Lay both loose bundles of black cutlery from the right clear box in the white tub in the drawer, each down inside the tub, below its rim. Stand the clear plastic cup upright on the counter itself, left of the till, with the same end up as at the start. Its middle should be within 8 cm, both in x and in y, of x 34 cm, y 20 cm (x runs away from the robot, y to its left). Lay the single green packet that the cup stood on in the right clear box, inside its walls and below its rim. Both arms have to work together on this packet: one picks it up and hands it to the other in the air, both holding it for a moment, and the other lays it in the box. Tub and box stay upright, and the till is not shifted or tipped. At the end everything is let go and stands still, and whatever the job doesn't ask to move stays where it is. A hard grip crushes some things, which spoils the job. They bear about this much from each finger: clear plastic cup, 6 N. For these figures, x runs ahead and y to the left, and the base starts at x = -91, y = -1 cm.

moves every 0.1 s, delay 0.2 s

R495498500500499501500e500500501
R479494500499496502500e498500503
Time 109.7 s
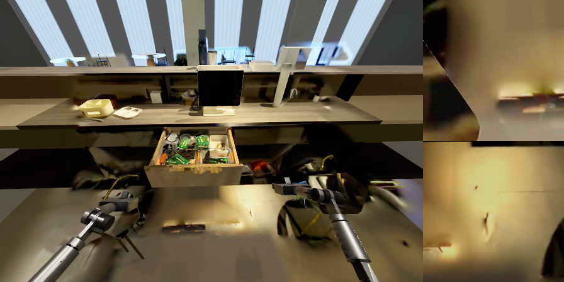C538 R605683377501575566600498501072e608630256 L392694363500575567600500500072e389630241 E500538

R457487499498492503500e495500507
R436479497497488505500e493499511
R421473491496485506500e492499514
R411467482496481506500e491498516
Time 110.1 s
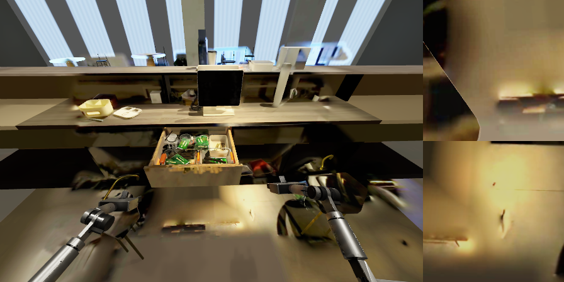C538 R587677377493577563600502509072e600627259 L386691366501575567600500499072e383627244 E500538

R405464470495478505500e490498517
R406463457495475503500e489497519
R412463445495473500500e489496520
R423466434494473497500e489495522
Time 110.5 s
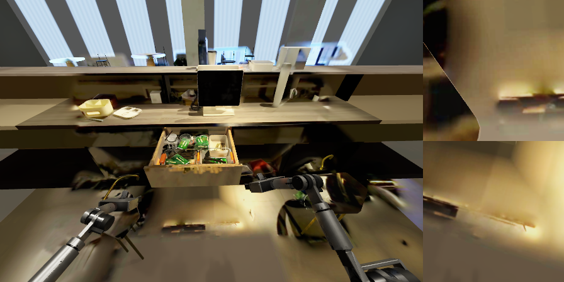C538 R549663367470580551592512536072e597626266 L386691366501575567600500499072e383627244 E500538

R437469427495472495500e489494522
R455475424496472492500e489494520
R472482425497473490500e490493520
R487488431498475488500e492493519
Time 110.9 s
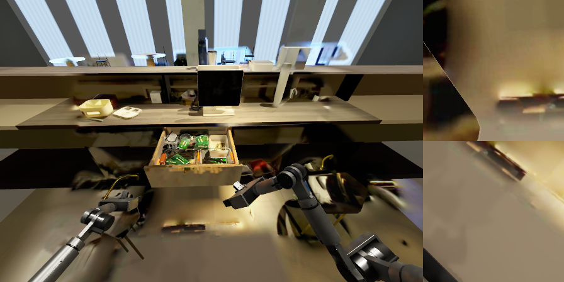C538 R523652331458587524567512573072e598627274 L392694363500575567600500500072e389630241 E500538

R499493440500478487500e492493517
R507496452501482488500e494494514
R511498463501485490500e495495512
R510499475501489492500e496496509
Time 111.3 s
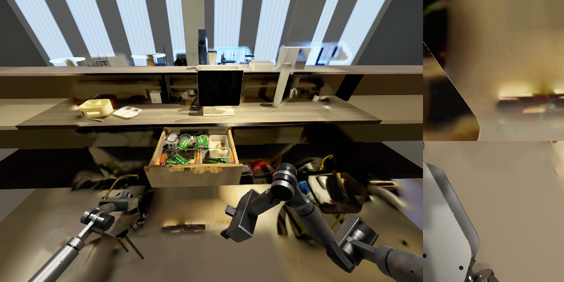C538 R521649305469595510542504591072e595625281 L392694363500575567600500500072e389630241 E500538

R507499487501494495500e497497505
R502500496e499499502
hold
hold
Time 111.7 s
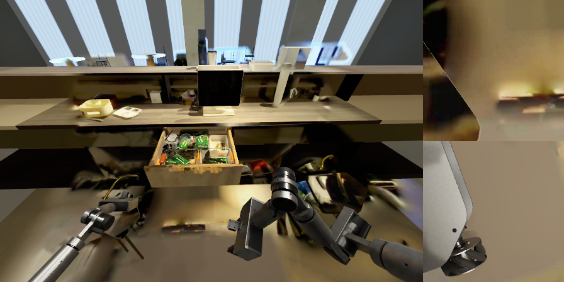C538 R524648298476597509533500594072e594623284 L392694363500575567600500500072e389630241 E500538

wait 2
L504497502e500500502
L513490508501500497500e499500507
L526480515501499493500e498500513
L537470521501499490500e498500520
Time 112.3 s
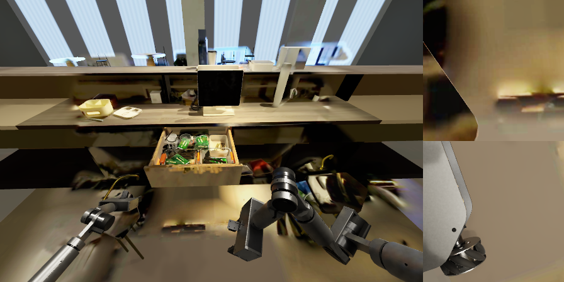C538 R524648298476597509533500595072e594623284 L394693364501575566600498501072e389630243 E500538

L549462523501499488500e498499526
L558455521500499487500e497498530
L565450517499500486500e497496534
L569447509498501486500e497495536
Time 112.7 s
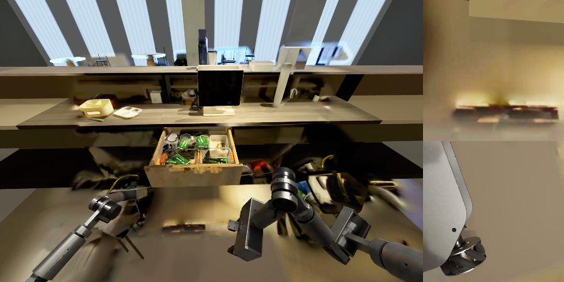C538 R524648298476597509533500595072e594623284 L410681371510574567599483503072e388630251 E500538

L570448500496502487500e498493538
L568451490495502489500e498490539
L563454481494502491500e498488539
L554460472493502493500e499487538
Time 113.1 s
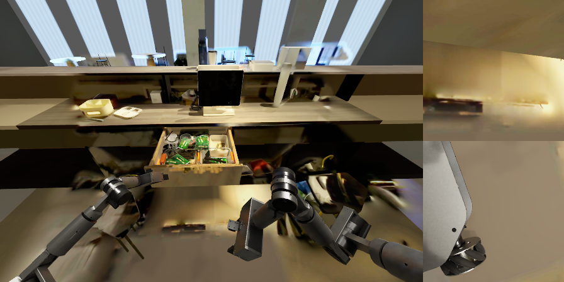C538 R524648298476597509533500595072e594623284 L438660372525574562593464505072e387628266 E500538

L545467467493501496500e500485536
L534475464493501499500e501484535
L524481463493500502500e501483532
L515486465494499504500e502483529
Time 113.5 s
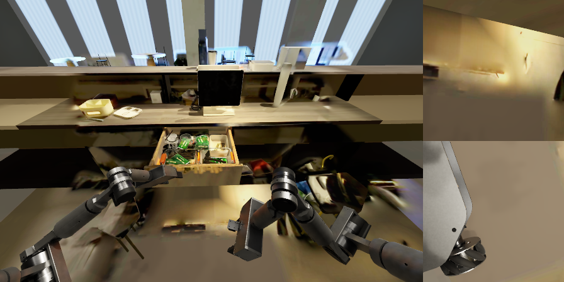C538 R524648298476597509533500595072e594623284 L461644358533579552590457510072e387621282 E500538

L508490470496499504500e501484525
L501494474497499504500e500486520
L497496480497499505500e500488516
L497497486498499504500e502491512
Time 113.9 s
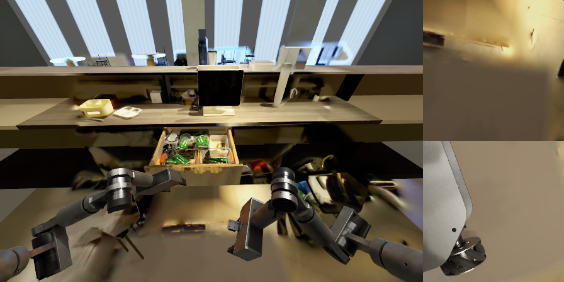C538 R524648298476597509533500595072e594623284 L465640344527584547591463515072e387615293 E500538

L499498492e501495507
L499499497e500498502
hold
hold
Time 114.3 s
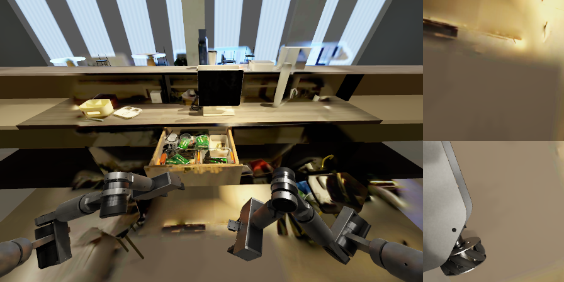C538 R524648298476597509533500595072e594623284 L464639340523586545593466517072e387613296 E500538

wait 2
B505501500
B510501500
B515502500
B518502500
B519503500
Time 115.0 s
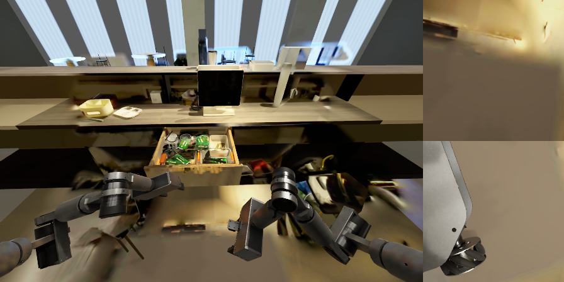C538 R524648299476597509533500595072e593623285 L464639341523586545593466517072e387613297 E500538

B518503500
B518503501
B518503501
B519503501
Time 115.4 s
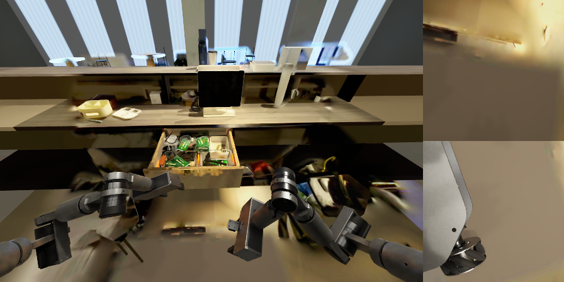C538 R519646299475597508531500595072e589621286 L458637340522586546592466518072e382611294 E500538

B519503500
B519503500
B519503501
B518503501
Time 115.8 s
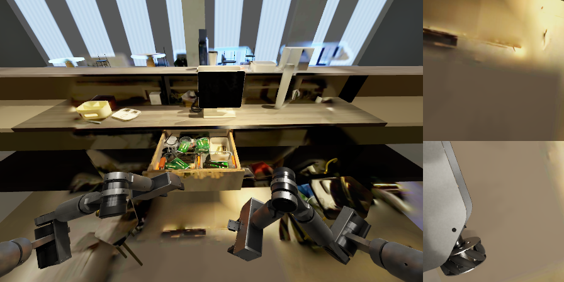C538 R524652297476597509533500595072e594627283 L464643340523586545593466517072e388616296 E500538

B518503501
B518503500
B518503500
B519503501
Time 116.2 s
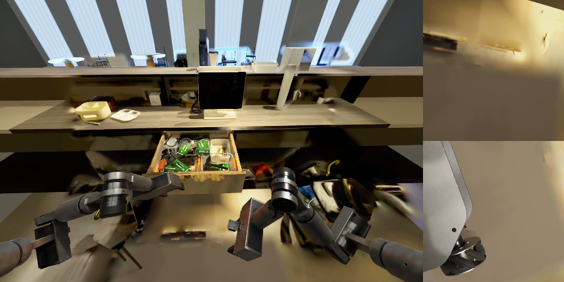C538 R519648297476597509532500595072e589623283 L459638339523586545593466517072e382612295 E500538

B519503501
B519503501
B519503501
B519503501
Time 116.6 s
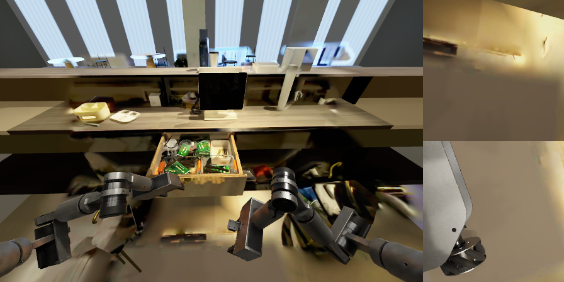C538 R524647298476597509533500594072e593622284 L464638340523586545593466516072e387611297 E500538

B518503501
B518503500
B518503500
B518503501
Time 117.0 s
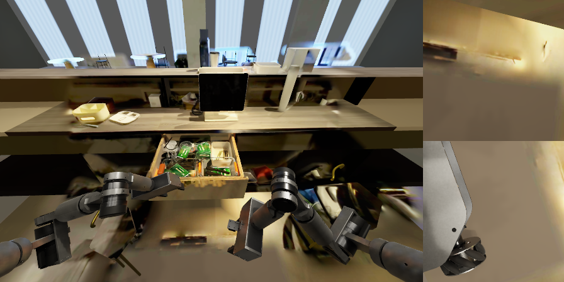C538 R522647302475597508531500595072e592622289 L461638343523586546592466518072e385612298 E500538

B519503501
B519503501
B519503500
B519503500
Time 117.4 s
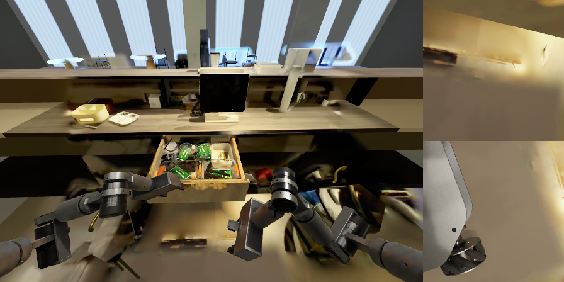C537 R521644297476597509532500595072e590619283 L460635339523586545593466517072e384608295 E500538

B518503501
B518503501
B518503501
B519503501
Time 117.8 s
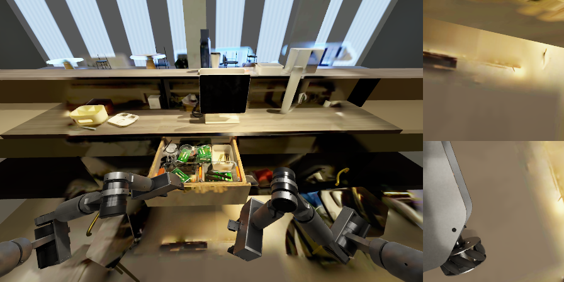C538 R520646297476597509532500595072e589621283 L460637339523586545593466517072e383611295 E500538

B519503500
B519503500
B519503501
B518503501
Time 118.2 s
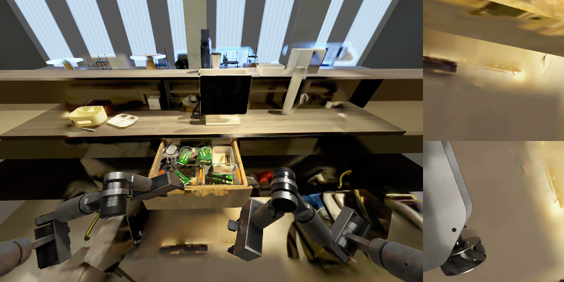C538 R520649298476597509532500595072e590624284 L460640340523586545593466517072e383614296 E500538

B518503501
B518503500
B519503500
B519503501
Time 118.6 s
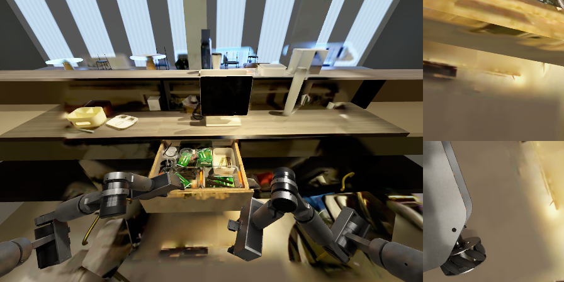C538 R520646297476597509532500595072e590621283 L460637339523586545593466517072e383610295 E500538

B519503501
B519503501
B518503501
B518503501
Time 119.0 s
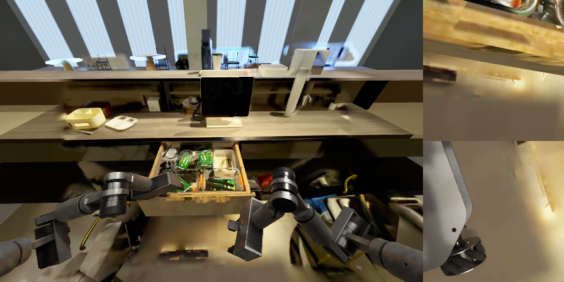C538 R518645299476597509534500594072e587620284 L458636342524586545593466515072e381610299 E500538

B518503501
B518503500
B519503500
B519503500
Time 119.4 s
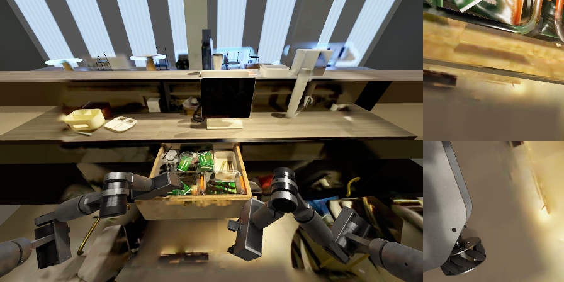C538 R520648298476597509533500594072e590623284 L460639341524586545593466516072e383612297 E500538

B519503501
B519503501
B518503501
B518503501
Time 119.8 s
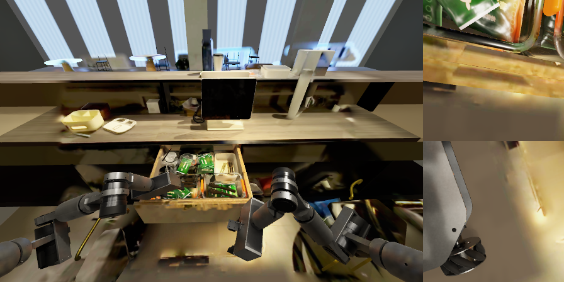C538 R518648296476597509532500595072e587623282 L457638338523586545592466517072e381612294 E500538

B518503501
B518503501
B519503500
B519503500
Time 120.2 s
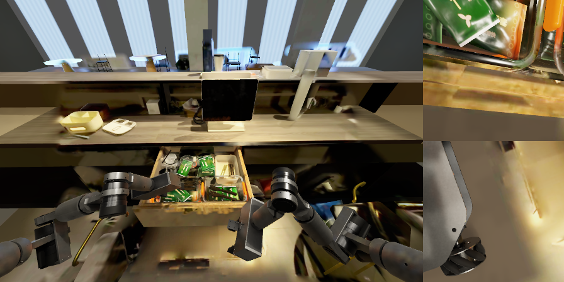C538 R521649299476597509532500595072e590624285 L461640342523586545593466517072e384613298 E500538

B519503501
B519503501
B518503500
B518503501
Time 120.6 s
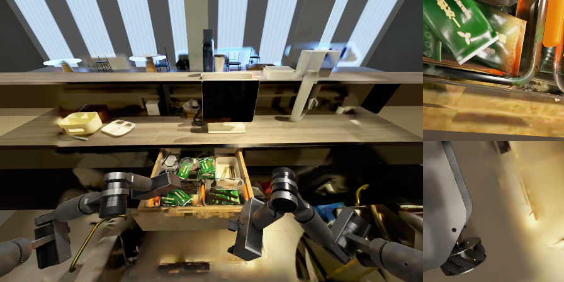C538 R522648299476597509532500595072e591623285 L461639341523586546592466517072e385612296 E500538

B518503501
B519503501
B519503501
B519503500
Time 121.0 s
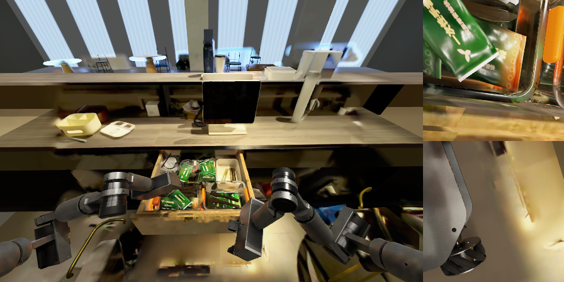C538 R519642297476597509532500595072e588617283 L459633339523586545593466517072e382606296 E500538

B519503500
B518503501
B518503501
B518503500
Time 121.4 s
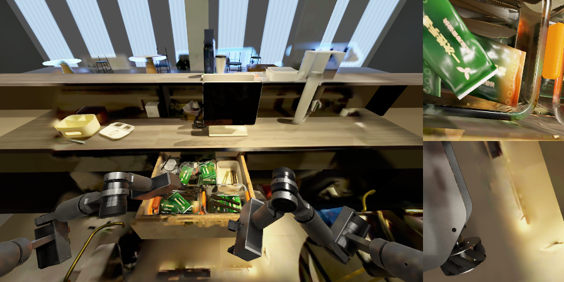C537 R521644297476597509532500595072e591619283 L461635339523586545592466517072e384608295 E500538

B518503500
B519503501
B519503501
B519503501
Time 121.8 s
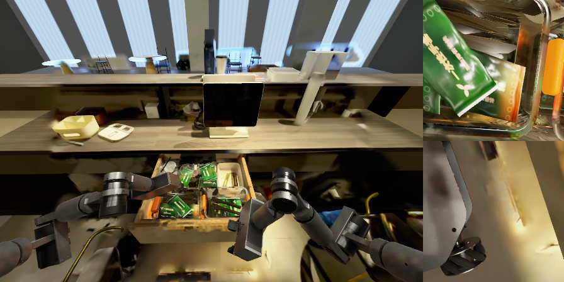C538 R516645299476597509534500594072e585620284 L457636342524586545593466515072e379609300 E500538

B519503501
B519503500
B518503501
B518503501
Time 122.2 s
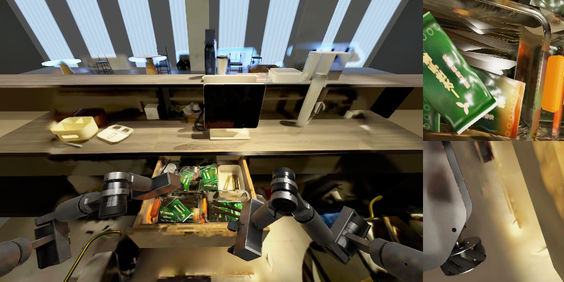C538 R520651301476597509534500594072e589626285 L461641345524586545593466515072e383615302 E500538

B518503501
B518503501
B519503500
B519503500
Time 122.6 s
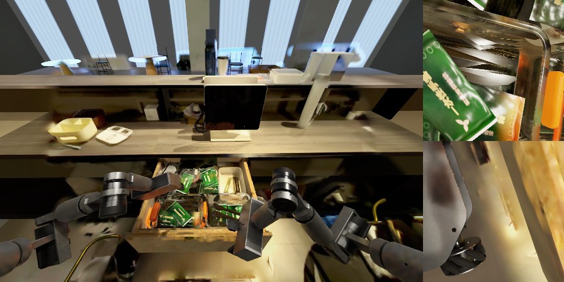C538 R523647300476597509532500595072e593622286 L463638342523586546592466517072e386611297 E500538

B519503501
B519503501
B518503501
B518503501
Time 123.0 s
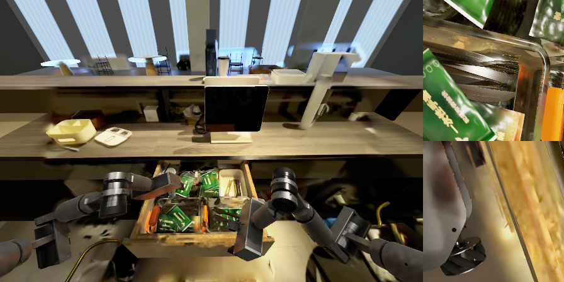C538 R521650298476597508532500595072e591625285 L461641340523586546592466518072e384615295 E500538

B518503500
B518503500
B519503501
B519503501
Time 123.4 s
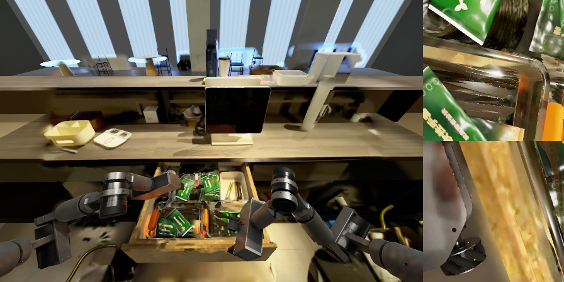C538 R519647301476597509532500595072e589622287 L459637343523586545593466517072e382611299 E500538

B519503501
B519503501
B519503501
B518503500
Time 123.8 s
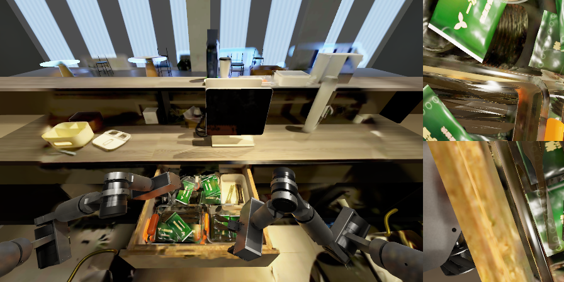C538 R524645299476597509532500595072e594620285 L464636341523586546592466517072e387610296 E500538

B518503500
B518503501
B518503501
B519503501
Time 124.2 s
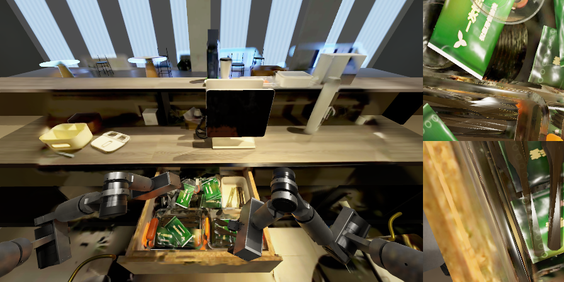C538 R521645303476597509533500594072e591620289 L462636345523586545593466516072e385610302 E500538

B519503501
B519503500
B519503500
B518503501
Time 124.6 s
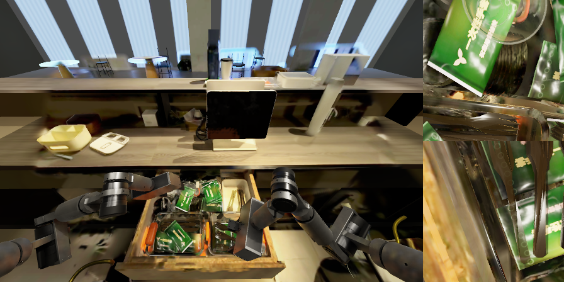C537 R521650301476597509532500595072e591625287 L461641343523586545593466517072e384614299 E500538

B518503501
B518503501
B519503501
B519503501
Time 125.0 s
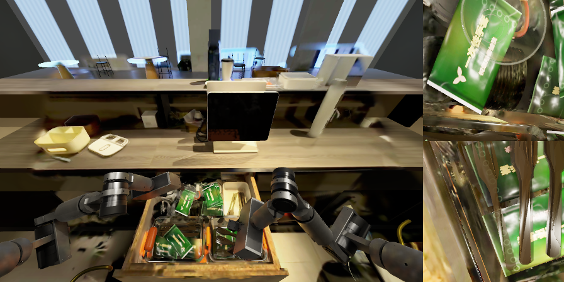C538 R524646294476597509532500595072e594621281 L464637336523586546592466517072e387610292 E500538

B519503500
B519503500
B513502500
B508502500
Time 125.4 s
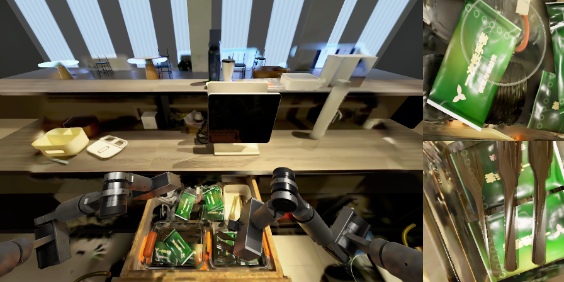C538 R520649298476597509532500595072e589624284 L459640340523586546592466517072e383613296 E500538

hold
hold
hold
E500597
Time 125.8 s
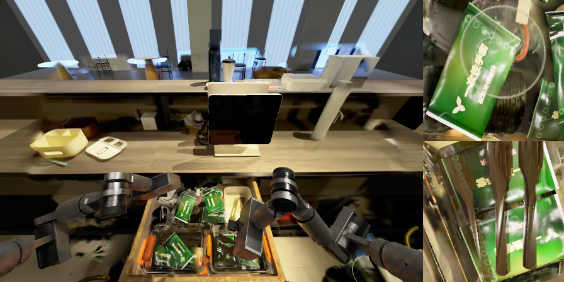C538 R521648297476597509533500594072e590623282 L461639340524586545593466516072e384612296 E500540

E500597
E500556
E500513
hold
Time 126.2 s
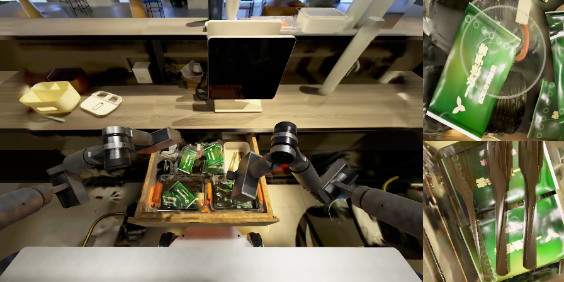C555 R522645296476597509533500594072e592620282 L462635339524586545593466516072e385609295 E500555

hold
R500500500500500500465 L500500500500500500460
R500500500500500500465 L500500500500499500460
R500500500500500500488 L500500500500500500480
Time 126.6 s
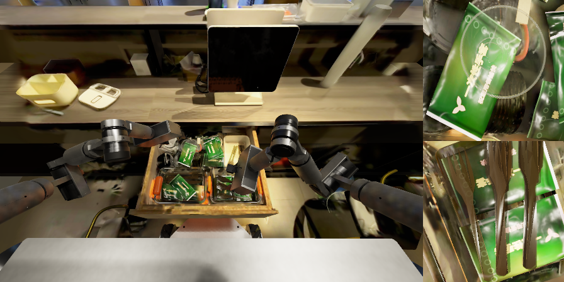C558 R522644296476597509533500594050e592619282 L462635339524586545593466516049e385608295 E500557

L501500500500500500492
hold
hold
hold
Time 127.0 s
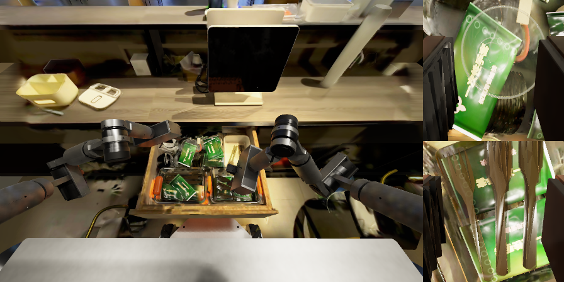C558 R522644296476597509533500594039e592619282 L462635339523586545593466517031e385608295 E500557

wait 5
R500505501499500499500e500500500
R501521506497499495500e501499502
R504539512496498490500e502499504
R510551516496499487500e502498506
R515554517496499486500e503498506
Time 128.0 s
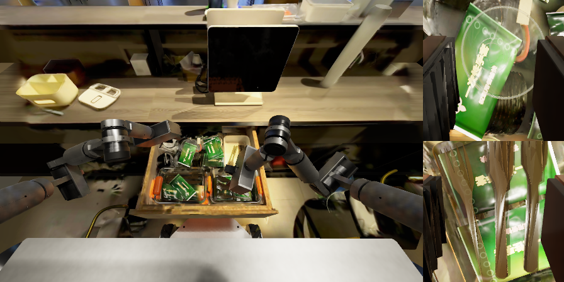C558 R522650297480598505531501595039e592619282 L462635339523586545593466517030e385608295 E500557

R518548515497499487500e502498505
R514531510498500492500e501499503
R506512504499500497500e501500501
R501502500
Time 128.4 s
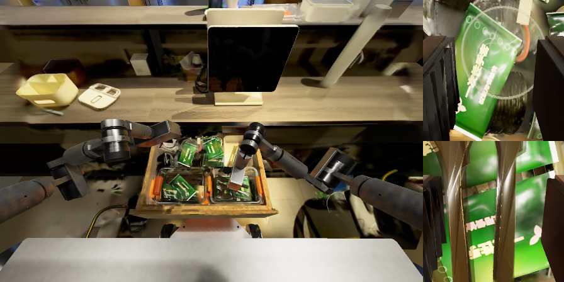C558 R528672304499600500530500595039e593618284 L462635339523586545593466517030e385608295 E500557

hold
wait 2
R499515501e502502497
R499544501e506505492
R502550499e508506491
